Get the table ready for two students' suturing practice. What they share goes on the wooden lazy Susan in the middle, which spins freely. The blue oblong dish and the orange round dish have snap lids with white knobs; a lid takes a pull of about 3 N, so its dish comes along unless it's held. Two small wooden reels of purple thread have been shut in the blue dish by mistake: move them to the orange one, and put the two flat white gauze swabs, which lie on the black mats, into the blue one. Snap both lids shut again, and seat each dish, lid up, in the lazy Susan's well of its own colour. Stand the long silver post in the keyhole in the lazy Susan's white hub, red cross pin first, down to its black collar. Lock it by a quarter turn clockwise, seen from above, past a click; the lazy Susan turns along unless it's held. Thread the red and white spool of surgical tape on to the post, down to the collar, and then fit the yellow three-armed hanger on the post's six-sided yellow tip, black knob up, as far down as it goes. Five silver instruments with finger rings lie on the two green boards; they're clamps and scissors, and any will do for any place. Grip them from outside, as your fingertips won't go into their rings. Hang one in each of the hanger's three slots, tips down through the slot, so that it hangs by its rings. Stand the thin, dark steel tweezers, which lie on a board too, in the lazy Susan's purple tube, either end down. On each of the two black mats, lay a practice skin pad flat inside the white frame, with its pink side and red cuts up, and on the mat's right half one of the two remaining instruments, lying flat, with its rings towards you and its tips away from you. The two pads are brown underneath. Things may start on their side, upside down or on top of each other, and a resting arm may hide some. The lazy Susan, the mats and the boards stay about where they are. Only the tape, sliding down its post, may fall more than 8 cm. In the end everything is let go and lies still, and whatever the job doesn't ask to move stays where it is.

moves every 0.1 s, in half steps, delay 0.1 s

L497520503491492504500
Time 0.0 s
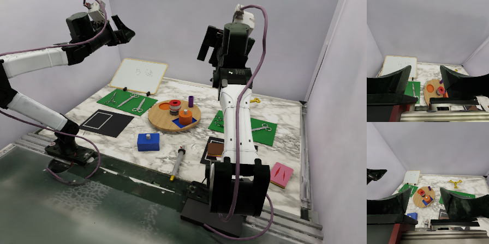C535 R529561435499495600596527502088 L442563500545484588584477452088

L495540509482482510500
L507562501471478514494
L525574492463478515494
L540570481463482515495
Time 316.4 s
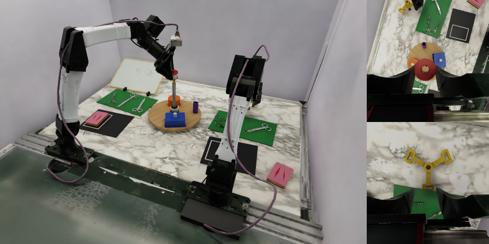C535 R580648496513579560597502476066 L493606488575566494492500400056

R510490502 L518494497501504493490
R507494501 L518494497500504494490
R503494503 L518490497500504494490
R501494502 L518490497500504494490
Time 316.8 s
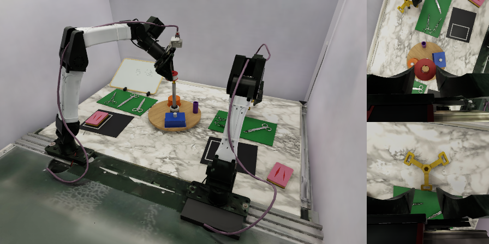C535 R581647496514579560597502475066 L493607488575566494492499400056

R501494502 L518490497501504493490
R501496502 L518490497501504493490
R501496502 L518490497500504494490
R501494502 L516490496500504494490
R501496502 L514492496
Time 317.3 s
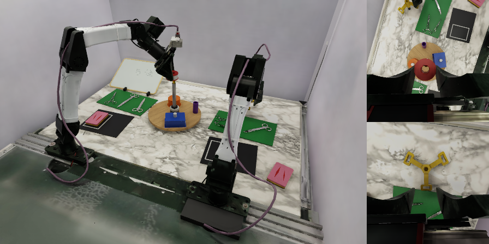C535 R581647496514579560597502475066 L493607488575566494492500400056

R501494502 L511492500
R501496502 L509490501
R501496502 L505490502
R499496503 L503494501
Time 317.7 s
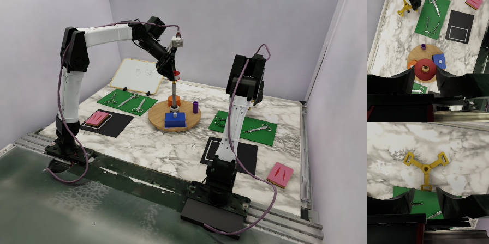C535 R581647496514578560597501475066 L495606488576564492491499400056

R501496502
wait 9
L502506499501500497490
L507512501504500494490
L506522500504500494490
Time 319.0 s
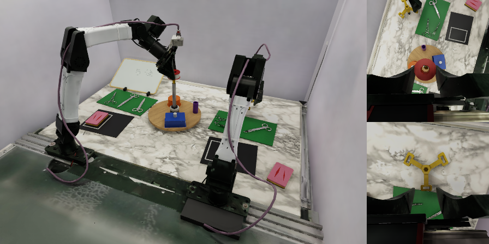C535 R581647496515578561597501475066 L495606488577563493491500400056

L501532497
L498528496
L497520499
L497516499502500495490
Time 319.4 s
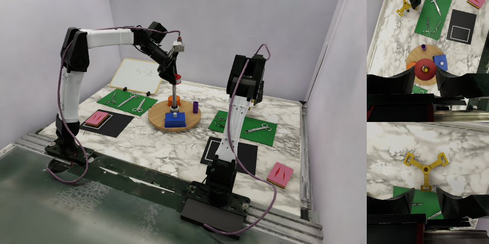C535 R581647496515578561597501475066 L496612488577563492490500400056

L494520496
L492520497
L490528498
L488534496
